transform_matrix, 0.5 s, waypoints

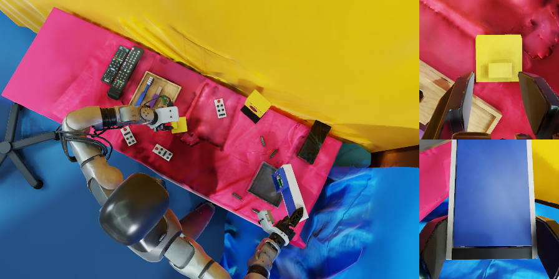R 275 -354 142, 91 -10 -40, 40 5 91, 66. L 265 168 50, 33 -36 -87, -71 -70 1, 40. Camera 184 -74 1131, 11 8 -99, 62 -78 0
right matrix: 0.074 0.402 0.913 0.275 0.993 0.052 -0.103 -0.354 -0.089 0.914 -0.396 0.142; gripper: 0.066
left matrix: 0.617 -0.712 0.334 0.265 -0.618 -0.702 -0.355 0.168 0.487 0.013 -0.873 0.050; gripper: 0.040

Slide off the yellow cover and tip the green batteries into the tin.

right matrix: 0.033 0.308 0.951 0.275 0.981 0.170 -0.089 -0.348 -0.189 0.936 -0.297 0.146; gripper: 0.026
left matrix: 0.616 -0.718 0.324 0.263 -0.616 -0.696 -0.369 0.169 0.490 0.027 -0.871 0.084
